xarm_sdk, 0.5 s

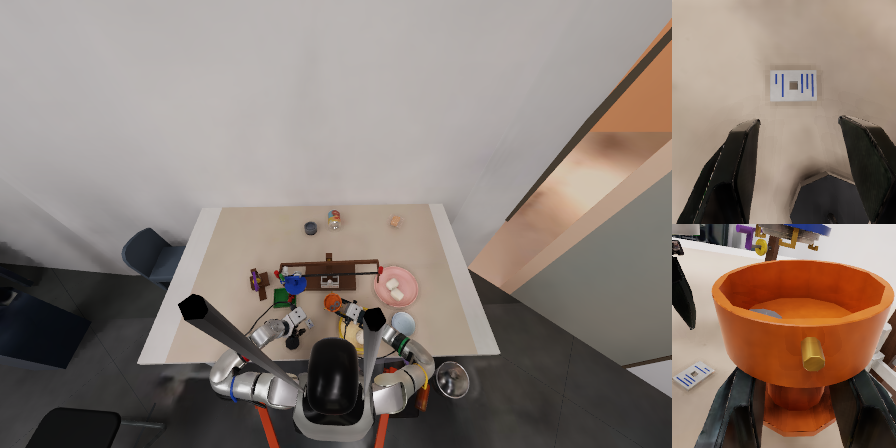R 304 18 114, 43 90 -8, 88 -40 26, 32. L 237 141 50, 35 -46 -81, -79 -61 0, 45. Camera -71 -6 1077, 63 2 -78, 3 -100 0
right.set_servo_cartesian([303.6, 18.1, 113.6, 107.5, -74.0, 137.6])
right.set_gripper_position(327)
left.set_servo_cartesian([236.7, 140.8, 50.4, 179.7, -35.4, -52.2])
left.set_gripper_position(457)

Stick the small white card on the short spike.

right.set_servo_cartesian([303.5, 18.2, 113.5, 107.7, -74.1, 137.3])
right.set_gripper_position(0)
left.set_servo_cartesian([240.2, 142.5, 50.0, 180.3, -35.5, -51.9])
left.set_gripper_position(469)
